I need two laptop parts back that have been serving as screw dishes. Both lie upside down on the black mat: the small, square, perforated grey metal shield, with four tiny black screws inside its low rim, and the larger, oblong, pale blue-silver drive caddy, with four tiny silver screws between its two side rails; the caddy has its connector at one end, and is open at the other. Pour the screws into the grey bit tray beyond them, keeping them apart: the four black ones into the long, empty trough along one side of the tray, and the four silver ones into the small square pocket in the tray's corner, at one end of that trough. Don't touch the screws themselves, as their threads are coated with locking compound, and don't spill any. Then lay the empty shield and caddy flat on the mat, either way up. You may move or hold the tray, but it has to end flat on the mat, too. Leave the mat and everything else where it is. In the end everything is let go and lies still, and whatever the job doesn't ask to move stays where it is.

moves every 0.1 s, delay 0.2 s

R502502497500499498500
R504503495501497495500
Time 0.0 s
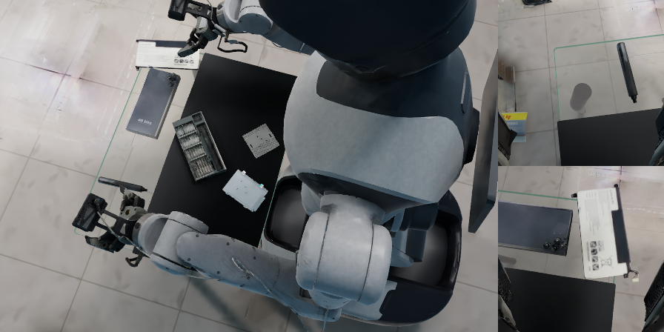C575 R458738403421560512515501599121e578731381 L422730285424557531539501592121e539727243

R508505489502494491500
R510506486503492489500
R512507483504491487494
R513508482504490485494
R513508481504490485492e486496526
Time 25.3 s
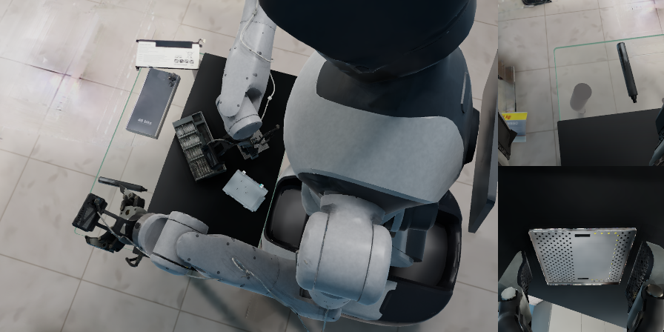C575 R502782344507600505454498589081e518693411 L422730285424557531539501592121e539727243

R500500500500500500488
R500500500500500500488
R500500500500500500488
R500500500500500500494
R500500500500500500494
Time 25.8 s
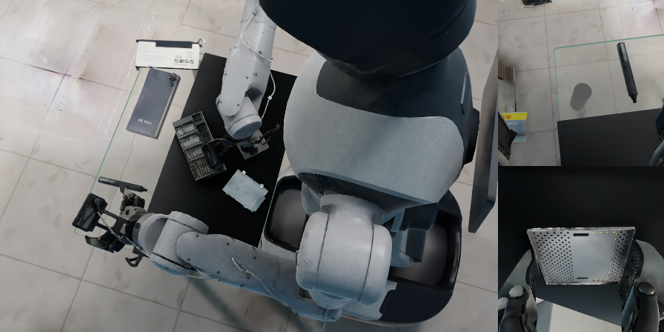C575 R502782344507600505454499589073e518693411 L422730285424557531539501592121e539727243

R500500500500500500494
R500500500500500500504
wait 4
R500496500
R500492500
R502487501
R503483501
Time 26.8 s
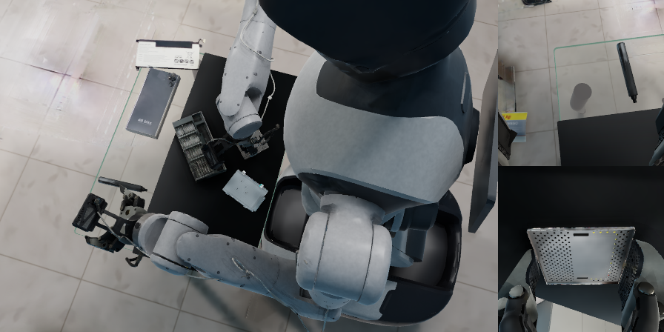C575 R502780344507600505454499589073e518692412 L422730285424557531539501592121e539727243

R511487502
R516494503
R515498503e500494504
R509504502e499496501
R505507502
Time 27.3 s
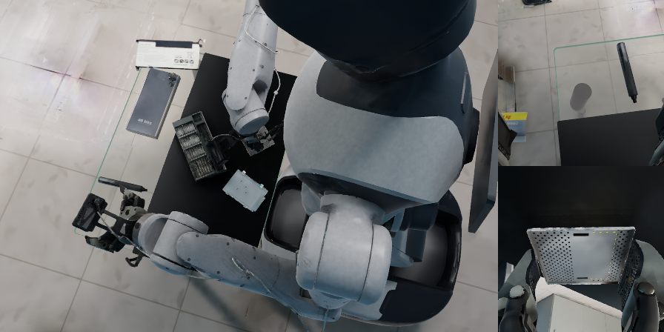C575 R508777345507600505454499589073e519690414 L422730285424557531539501592121e539727243

R505508501
R504507500
R502505500
R501506500
R501507500
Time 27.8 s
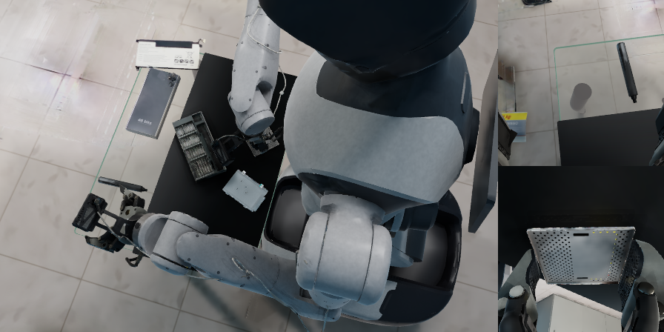C575 R509780345507600505454499589073e519690414 L422730285424557531539501592121e539727243

R501507500
R501504499
R500502499
hold
hold
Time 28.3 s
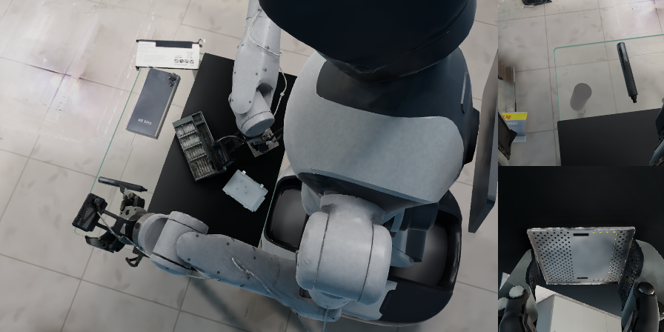C575 R509782345507600505454499589073e519691414 L422730285424557531539501592121e539727243

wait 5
R500500500500500500520
R500500500500500500520
R500500500500500500514
hold
hold
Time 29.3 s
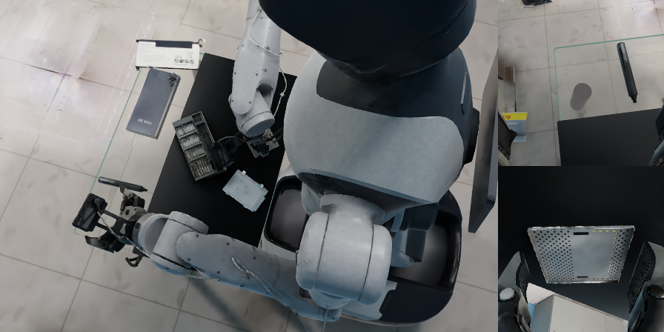C575 R509782345507600505454499589092e519691414 L422730285424557531539501592121e539727243

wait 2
R500489500
R500478500
R498471498500496500500
R497471496501492500500
R497480492501487500500
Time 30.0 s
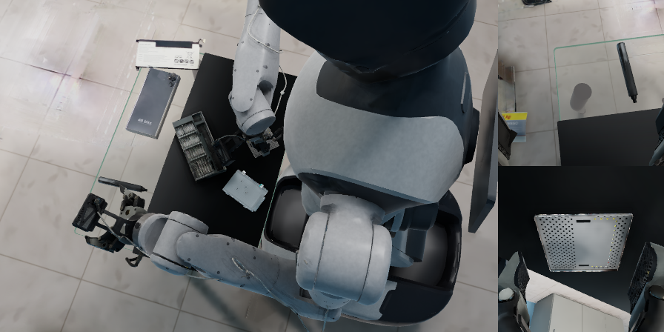C575 R509775345508600505452499588092e517688414 L422730285424557531539501592121e539727243

R497490489500483500500
R497497489500482500500
R496500490501481500500e482484481
R496500490501481500500e481482479
R495500490502481501500
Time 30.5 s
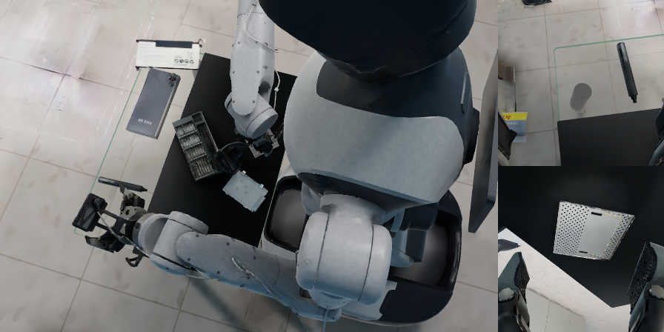C575 R508770340506600507429499571092e511682409 L422730285424557531539501592121e539727243

R495500489501481501500
R496500489501481500500
R496500490501481500500
R496500489501481500500e487484478
R497500489502482500500e487482476
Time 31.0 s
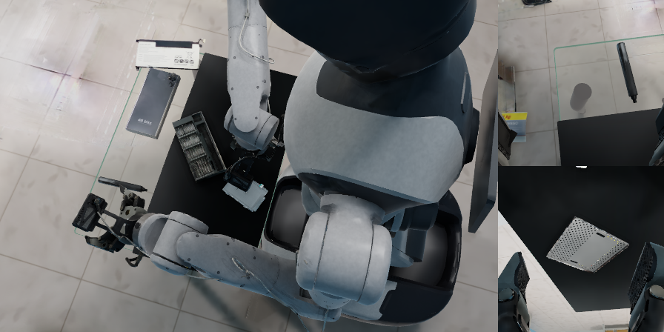C575 R506771334503599510409499542092e504676399 L422730285424557531539501592121e539727243

R495500490502481501500
R496500489501481501500
R496500489501481501500
R496500489501481500500
R495501489501481500500
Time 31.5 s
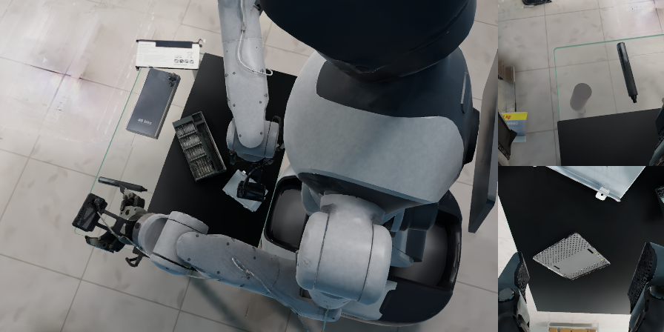C575 R505771328499599512400498509092e500671390 L422730285424557531539501592121e539727243

R495501489500482500500e495487481
R496500489500482500500e495487481
R495499490501481501500
R495500489501481501500
R496501489501481500500
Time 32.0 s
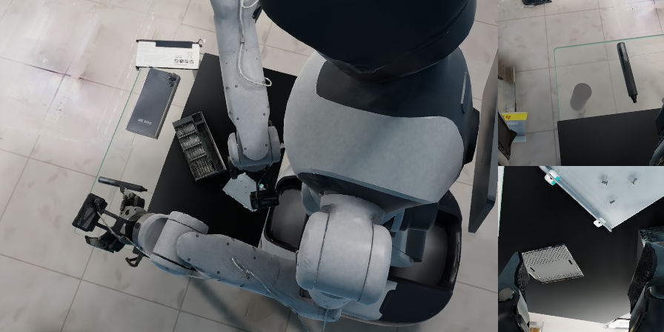C575 R503771322496599511403499475092e498667381 L422730285424557531539501592121e539727243

R496501489501481500500
R496500489501482501500
R496500489501482501500e500505492
R496500489501481500500e500508495
R498501488500482499500
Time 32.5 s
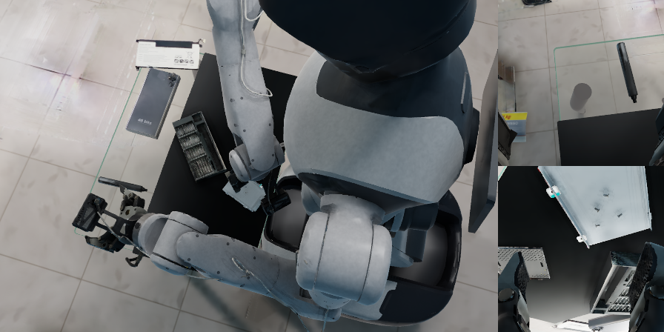C575 R501771317491599511417499444092e497665375 L422730285424557531539501592121e539727243

R498502488500483500500
R497502490501485500500
R498502494501490500500e501511500
R498503497500495501500e502515505
R501506498499498499500
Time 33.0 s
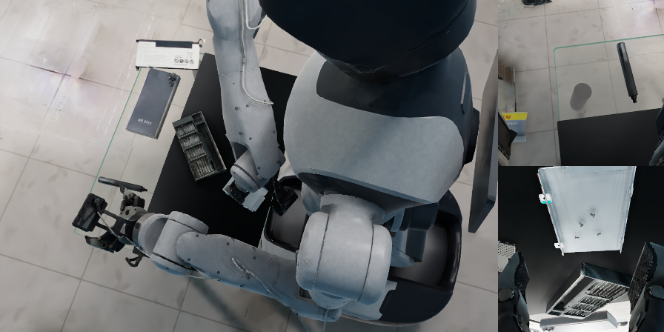C575 R500772312489599509437500423092e497668372 L422730285424557531539501592121e539727243

R499507499500498499500
R498507499500497500500
R500506499501497500500e502513503
R501504500e502511503
R501502500
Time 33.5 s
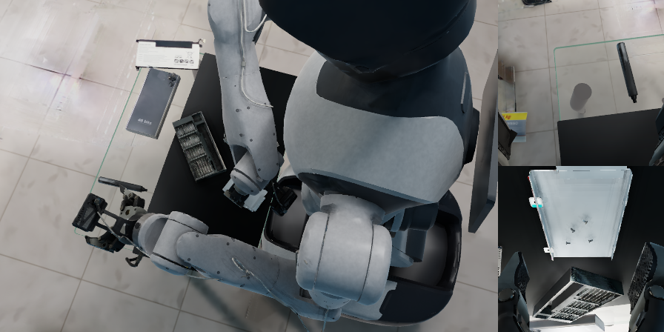C575 R499775310489599508441500419092e498672372 L422730285424557531539501592121e539727243

hold
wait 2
R500503502
R500505501
R500507502
R500507501499501500500e503511505
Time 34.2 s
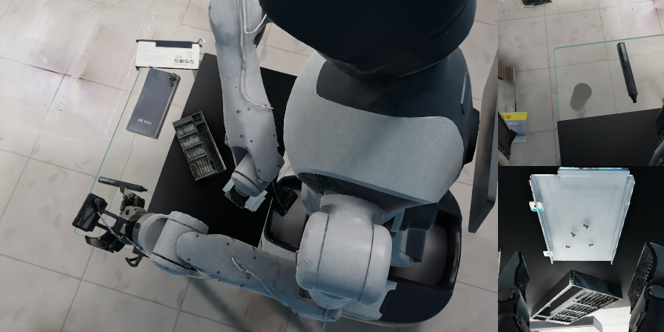C575 R500776310489599508441500419092e498675373 L422730285424557531539501592121e539727243

R501507501e503512506
R502507502
R501506502
R500507502
R500507501
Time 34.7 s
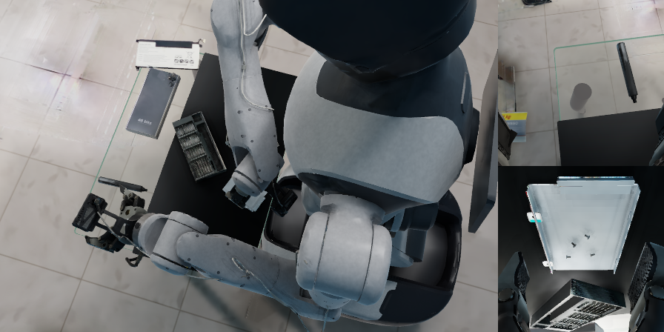C575 R500779311489599507440500420092e499679374 L422730285424557531539501592121e539727243

R501506501
R501506501e503510502
R501505500e503510503
R500504501
R500503500
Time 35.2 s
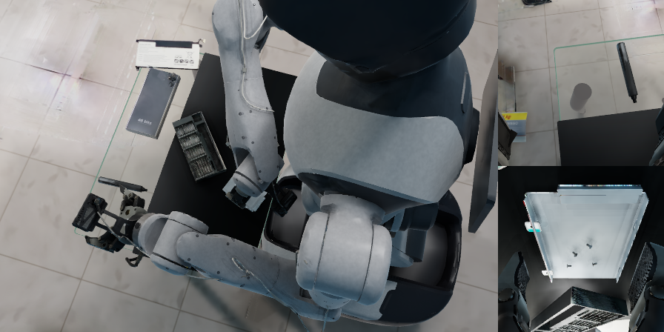C575 R500782311489599507440500420092e500681374 L422730285424557531539501592121e539727243

R499503500
R500503500
R500503501
R500500500
hold
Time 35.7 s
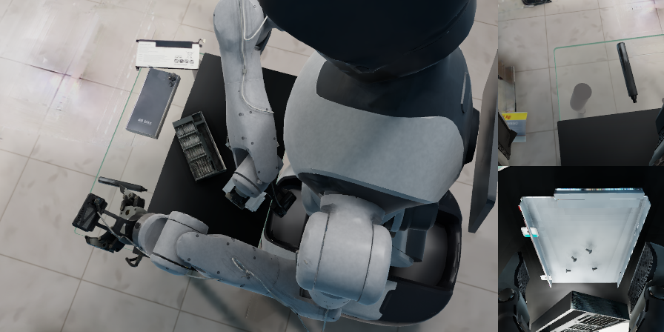C575 R500783311489599507440499420093e500683375 L422730285424557531539501592121e539727243

R500499500
hold
R500498500
R500497500
R500498500500500500468
R500499500500500500468
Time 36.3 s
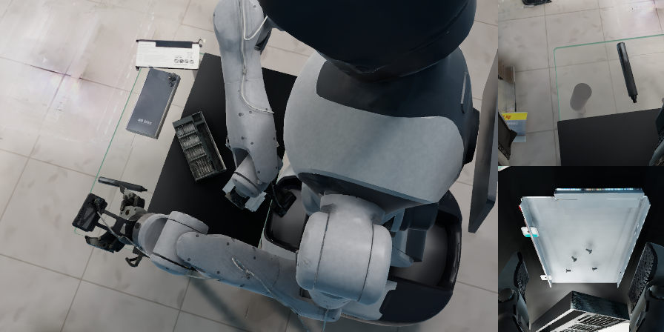C575 R500783311489599507440500420087e500682375 L422730285424557531539501592121e539727243

R500499500500500500479
R499498501500501501491
R499499501500500501491
R500499501500500500491
hold
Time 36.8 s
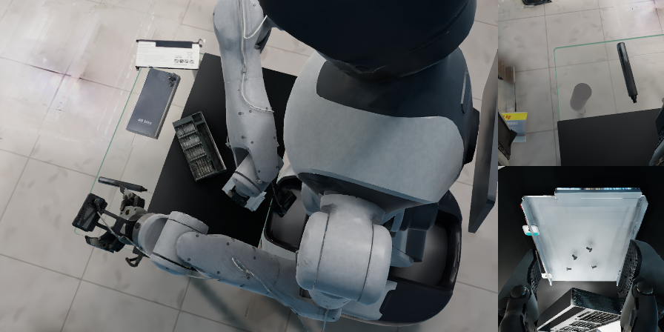C575 R500782311489599507440499420071e500682375 L422730285424557531539501592121e539727243

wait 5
R500493500
R500487500
R499480502500499501490
R498475505500498501490
R494478516501494500490
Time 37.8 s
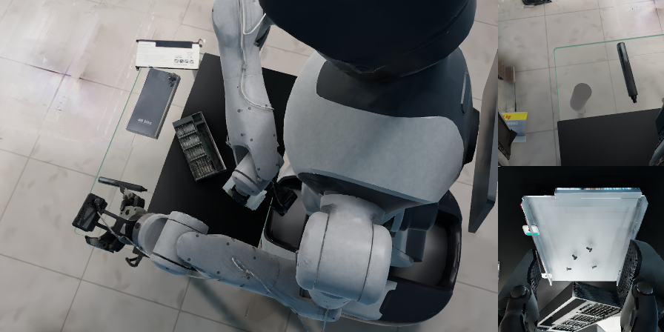C575 R500777311489599507440500420071e500679377 L422730285424557531539501592121e539727243

R490484527502490501490
R488492536503488501490
R490497538503488501490e501476524
R490499536503490501490e501474519
R489499537503488501490
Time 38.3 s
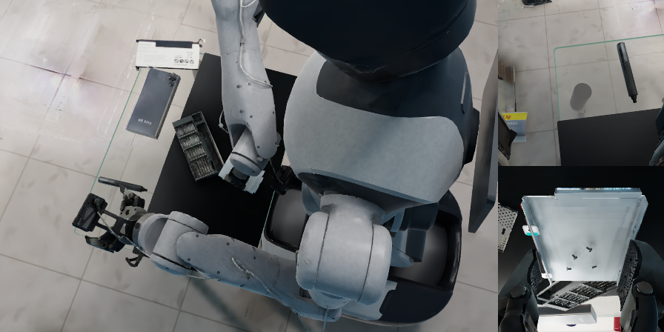C575 R497771323488599508455501411071e499670387 L422730285424557531539501592121e539727243

R489499538503488501490
R491500538503489500490e505476519
R491500537503489500490e504471513
R488499539504487502490
R489499538503488501490
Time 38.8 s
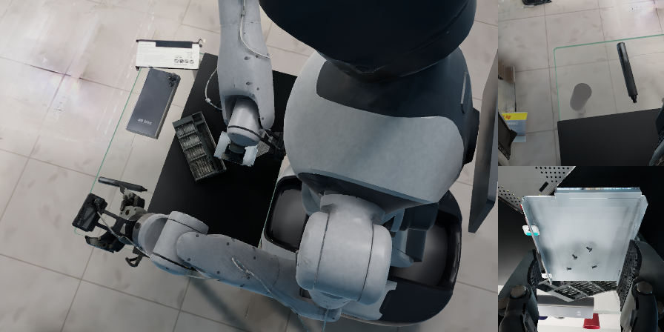C575 R492771340485599509476505403071e501659396 L422730285424557531539501592121e539727243

R491499538503489500490e506468505
R490499539503489501490e504463497
R489498539504487501490
R491499535504488501490
R492499529503491501490
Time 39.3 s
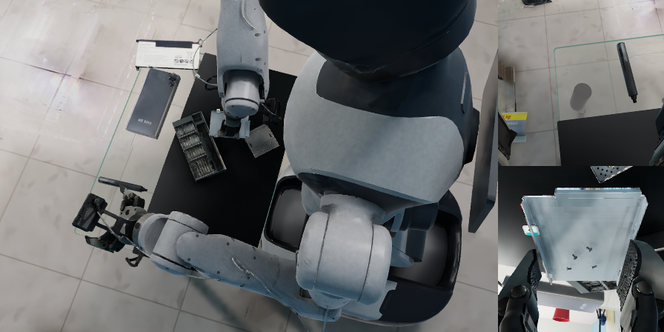C575 R487770360482598509500509400071e504645399 L422730285424557531539501592121e539727243

R494499524502493500490e503483495
R495499519502494500490e502486494
R495499516502495501490
R497500512501496501490
R498500511501497500490
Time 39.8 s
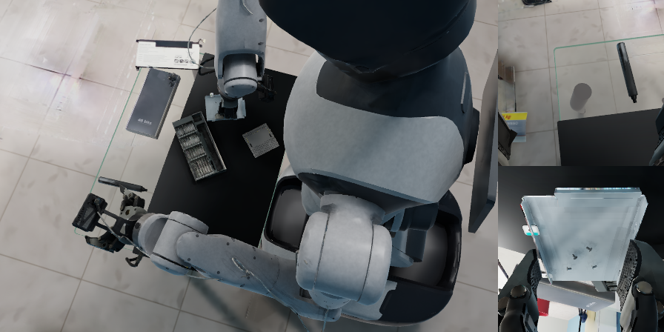C575 R484770369480598510511512401070e506638399 L422730285424557531539501592121e539727243

R499500509501497500490
R497500507501497500490
R498500505
R499500502505499501490
R500500500508500501490
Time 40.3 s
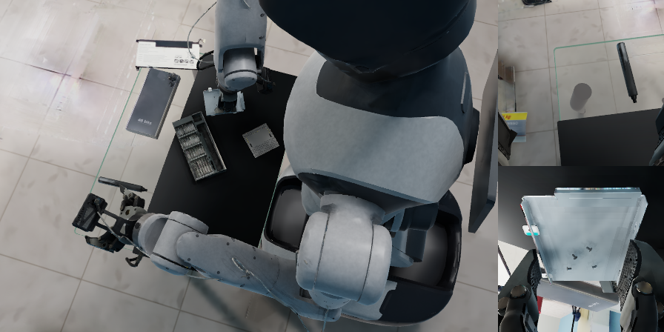C575 R484770373480598510514513402070e506637398 L422730285424557531539501592121e539727243

R501500496510500501490
R500500496511499501490
R500500495511499500490e489501463
R500500495511499500490e490499457
R497499497509498497490
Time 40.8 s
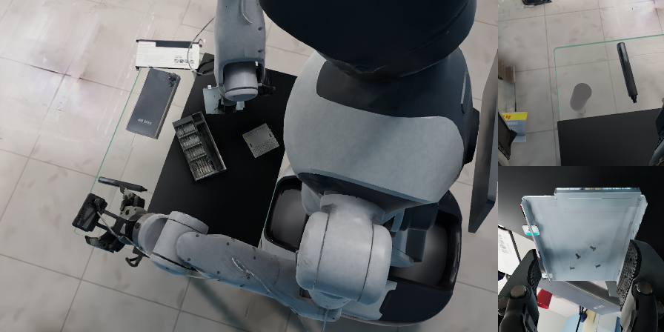C575 R484770373480594528512530405070e503639390 L422730285424557531539501592121e539727243

R497500498505498492490
R495499500502499492490
R494499501501499493490e500494483
R496500501501499496490e500496488
R496499501
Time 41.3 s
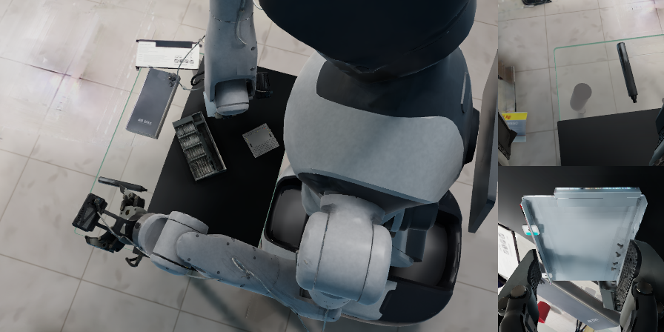C575 R484770372492593535517536408070e501637378 L422730285424557531539501592121e539727243

hold
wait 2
R494499499500499498490
R487498499501500496490
R482498499501500496490
R484499499501499496490
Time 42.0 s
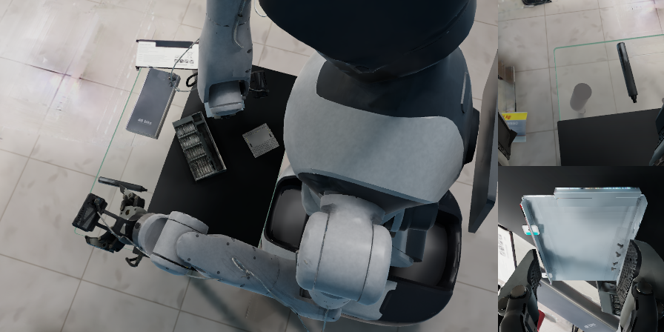C575 R482769372495593536520536409070e501637375 L422730285424557531539501592121e539727243

R488500500501499496490e498507503
R492501500e498508508
R496502498500501497490
R499501499500501495490
R498500499500500496490
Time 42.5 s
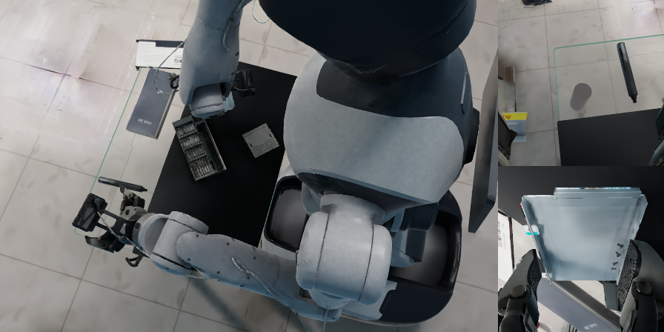C575 R477769372501593537522536409070e500639374 L422730285424557531539501592121e539727243

R498500500501500496490e498507505
R499500500501500495490e498508507
R499500498500501495490
R498500499500500496490
R498499499500499496490
